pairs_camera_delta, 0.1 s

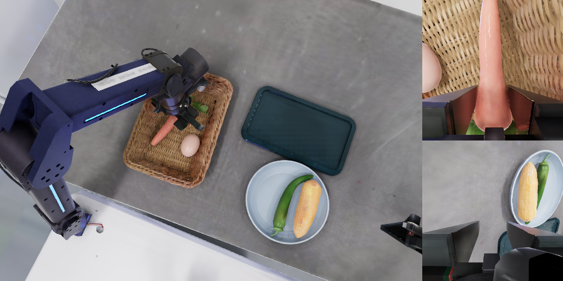R 367 185 631, -48 4 88, -81 -42 -42, 34. L -86 -61 786, 0 24 97, -74 -66 16, 31. Camera 776, -1 -24 -97

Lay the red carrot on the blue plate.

R: position x=+0 y=+0 z=+0 rotation rx=+0.0 ry=+0.1 rz=+0.0 grip=-1 | L: position x=+0 y=-1 z=-5 rotation rx=+0.0 ry=+0.1 rz=+0.0 grip=-6
